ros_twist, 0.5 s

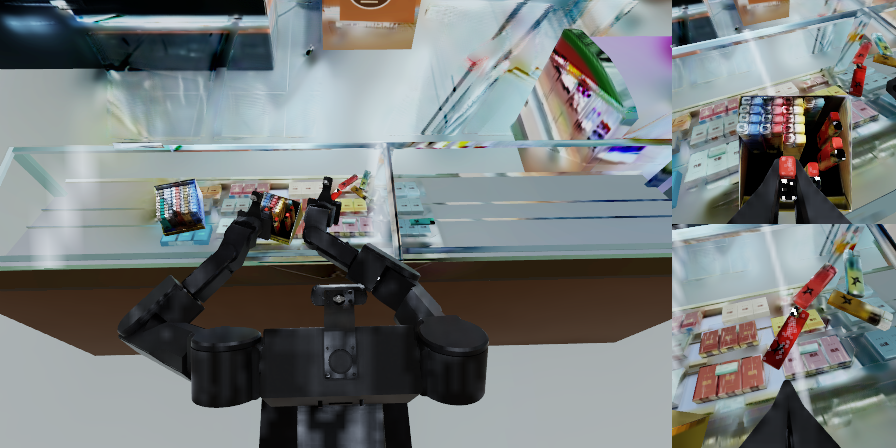R 557 14 64, 69 -16 -70, -23 -97 -1, 0. L 498 198 114, 76 -29 -58, -35 -94 0, 9. Camera -146 20 1181, 49 -2 -87, -3 -100 1

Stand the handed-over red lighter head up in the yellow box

right_twist: {linear: {x: 0.026, y: -0.008, z: -0.023}, angular: {x: 0.00, y: 0.00, z: 0.00}}
right_gripper: {position: 0.000}
left_twist: {linear: {x: -0.001, y: 0.000, z: 0.000}, angular: {x: 0.00, y: 0.00, z: 0.00}}
left_gripper: {position: 0.000}
